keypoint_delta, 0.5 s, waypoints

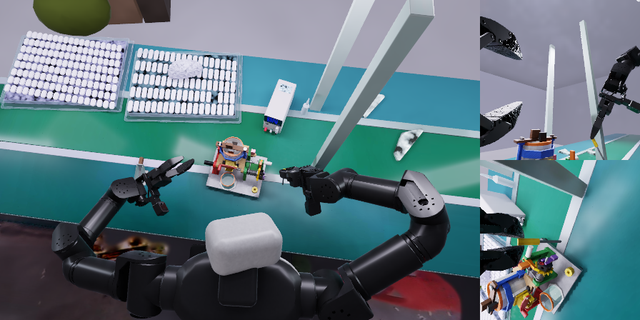R 177 1191 379, -28 86 43, -94 -14 -32, 13. L -192 1071 388, 83 -39 41, 33 92 21, 75. Camera 1389, 0 94 34, 100 0 0

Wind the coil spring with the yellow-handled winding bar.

R432497556478488510502487522 L500500500501505500498496499
